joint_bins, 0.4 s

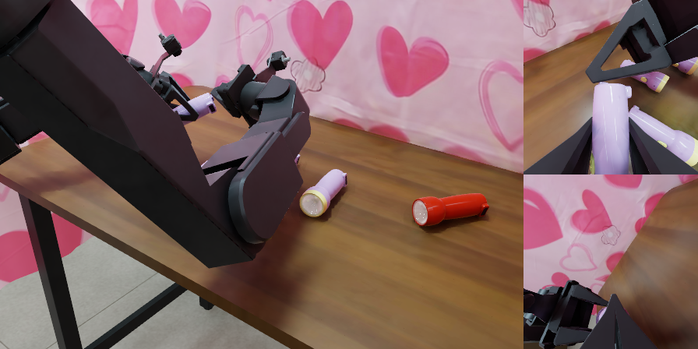R joints -33 14 28 -65 -96 26 64, 498 -12 141, 9 99 -12, 52 -15 -84, 0. L joints 13 -4 -20 103 14 -16 -58, 451 12 112, 65 -52 -55, -64 -77 -2, 35. Camera -177 -638 469, 69 54 -48, 61 -79 0

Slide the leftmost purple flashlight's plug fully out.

134 135 126 125 123 134 130 0 129 129 128 128 127 128 128 0
